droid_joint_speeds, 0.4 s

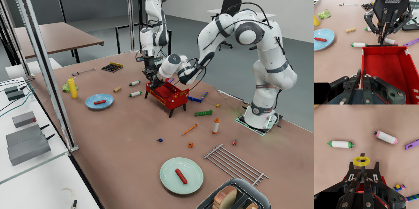R joints 23 -6 25 -151 18 154 126, 303 -172 142, 2 20 -98, -100 5 -1, 10. L joints -21 28 -35 -119 -44 167 85, 381 -51 138, -3 -60 -80, -100 5 0, 5. Camera 1126 908 806, -53 -65 -55, -78 63 0

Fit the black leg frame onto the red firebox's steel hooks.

[0.00, -0.01, 0.00, 0.00, 0.01, -0.01, 0.00, 1.00, 0.00, 0.00, 0.00, 0.00, 0.00, 0.00, 0.00, 1.00]
